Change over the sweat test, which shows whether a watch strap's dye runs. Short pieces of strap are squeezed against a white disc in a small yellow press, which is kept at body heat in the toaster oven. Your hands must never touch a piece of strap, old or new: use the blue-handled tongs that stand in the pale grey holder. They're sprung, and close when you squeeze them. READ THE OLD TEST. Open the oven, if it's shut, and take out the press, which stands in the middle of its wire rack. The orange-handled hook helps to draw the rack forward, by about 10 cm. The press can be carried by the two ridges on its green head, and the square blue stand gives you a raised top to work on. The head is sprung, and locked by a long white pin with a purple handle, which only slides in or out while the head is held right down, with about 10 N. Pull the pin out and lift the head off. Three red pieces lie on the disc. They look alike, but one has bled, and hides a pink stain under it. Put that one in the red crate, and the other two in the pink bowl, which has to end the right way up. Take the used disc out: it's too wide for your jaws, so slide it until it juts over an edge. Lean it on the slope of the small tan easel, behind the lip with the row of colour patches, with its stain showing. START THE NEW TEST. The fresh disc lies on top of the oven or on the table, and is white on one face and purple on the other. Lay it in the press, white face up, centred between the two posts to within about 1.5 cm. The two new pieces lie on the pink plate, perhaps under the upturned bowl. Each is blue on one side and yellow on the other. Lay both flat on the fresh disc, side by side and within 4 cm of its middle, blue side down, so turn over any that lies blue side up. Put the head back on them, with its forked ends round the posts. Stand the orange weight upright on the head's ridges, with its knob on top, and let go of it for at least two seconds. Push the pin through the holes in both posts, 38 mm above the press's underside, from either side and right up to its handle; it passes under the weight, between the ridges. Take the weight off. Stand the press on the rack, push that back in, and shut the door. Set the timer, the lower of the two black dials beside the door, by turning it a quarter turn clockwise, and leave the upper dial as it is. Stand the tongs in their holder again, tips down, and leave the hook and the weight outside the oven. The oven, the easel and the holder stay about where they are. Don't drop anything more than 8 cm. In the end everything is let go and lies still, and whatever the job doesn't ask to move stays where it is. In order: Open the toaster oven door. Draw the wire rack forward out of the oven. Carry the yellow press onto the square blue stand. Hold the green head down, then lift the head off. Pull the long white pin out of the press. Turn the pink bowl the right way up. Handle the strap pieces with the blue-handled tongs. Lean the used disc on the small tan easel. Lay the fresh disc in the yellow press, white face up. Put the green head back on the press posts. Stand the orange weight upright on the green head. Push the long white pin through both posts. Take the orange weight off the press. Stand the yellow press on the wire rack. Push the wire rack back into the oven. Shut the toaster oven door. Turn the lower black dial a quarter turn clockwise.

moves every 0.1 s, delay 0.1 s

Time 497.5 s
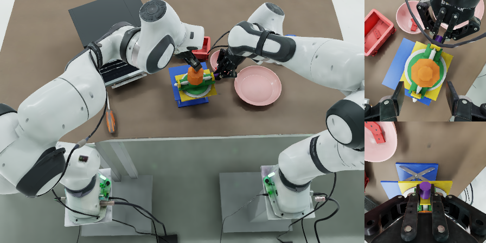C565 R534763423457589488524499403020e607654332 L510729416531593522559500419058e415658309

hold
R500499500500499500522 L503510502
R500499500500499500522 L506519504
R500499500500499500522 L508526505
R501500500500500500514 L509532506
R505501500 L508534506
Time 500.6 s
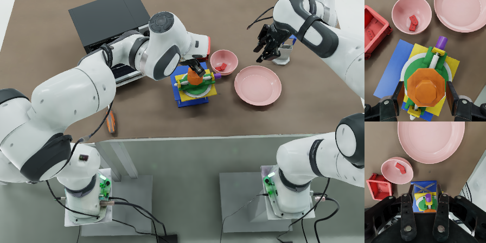C565 R570741431463593495513500401041e613656318 L514742419530593522559501419058e417656317

R510491496501503497500
R508492496501503497500
R506493496501502497500
R505494496501502497500
R505494496501502497500
R505494496501502497500
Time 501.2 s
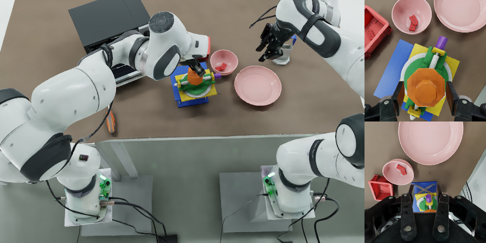C565 R572740431464593495512500401041e613656318 L514742419530593522559501419058e417656317

R503494496501502498500
R502495496
R500498497
R500501498
R499504499
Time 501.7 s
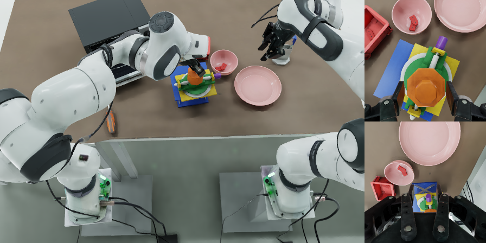C565 R573737431465594497511501401041e613656315 L514742419530593522559501419058e417656317

R499505499
R499505499
R499504500
R499502501
R500501502
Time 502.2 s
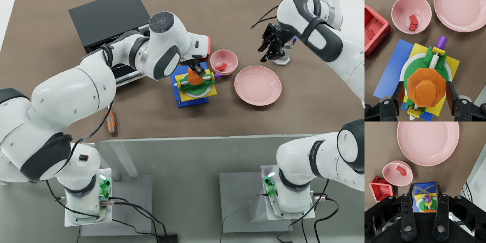C565 R573739430465594496511500401041e613656315 L514743419530593522559500419058e417656317

R500500503
R500500503
R500500503 L501499500500501500460
R500500502 L501499500500501500460
L501499500500500500460
L501499500500500500460
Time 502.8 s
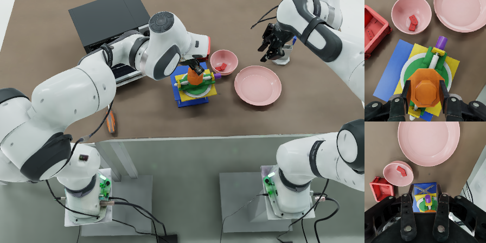C565 R573739430466594497511500401041e613656315 L514742419530593522559500419028e417656317

L500500500500500500473
L500500500500500500473
L500500500500500500473
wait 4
L500489500
L500479500
L501469501
L502460502
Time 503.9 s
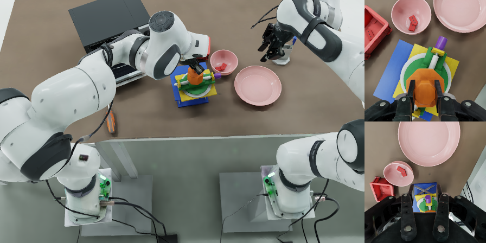C565 R573739430466594497510500401041e613656315 L514742419530593522559500419028e418656317

L514452512
L526443525503499499490
L538442534504498498490
L546447536504498498490
L550454534502499497490
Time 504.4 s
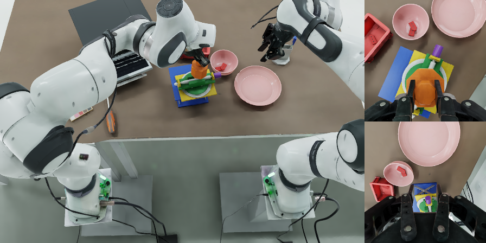C565 R573739430466594497510500401041e613656315 L519733421528594520558500419028e419656322

L539463527502499497490
L541468519501499497490
L543471513502499497490
L549471508503499498490
L541471506503499497490
